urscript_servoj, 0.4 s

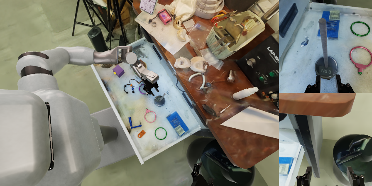R joints -8 21 22 -117 -3 52 43, 463 -334 201, 78 22 -59, 27 -96 -1, 70. L joints -1 38 19 -100 -6 23 -52, 405 119 91, 31 -72 -62, -92 -39 -1, 30. Camera 244 -56 924, 8 23 -97, 94 -34 0
servoj([-0.1435, 0.3644, 0.3819, -2.0385, -0.0588, 0.9141, 0.7430]) # right
rq_move(0) # right
servoj([-0.0189, 0.6719, 0.3248, -1.7524, -0.0999, 0.4002, -0.8998]) # left
rq_move(147) # left

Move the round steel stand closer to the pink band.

servoj([-0.0970, 0.6486, 0.3794, -1.6972, -0.0742, 0.4036, -0.9374]) # left
